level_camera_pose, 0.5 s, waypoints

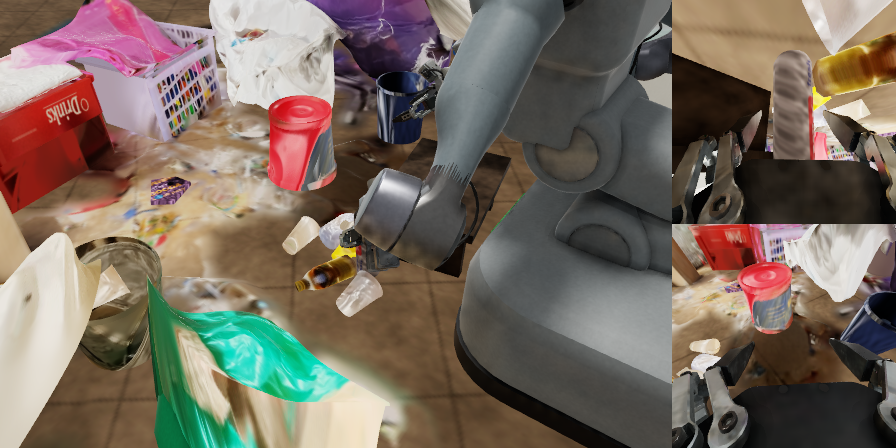R 159 716 1378, -71 60 38, 47 -1 88, 101. L 67 869 1059, -7 77 63, -99 2 -14, 84. Camera 928, 0 61 79, 100 0 0
R540679595429560538547499588101 L517717515493577563401502486084

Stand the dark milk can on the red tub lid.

L517718515493578563401502487043
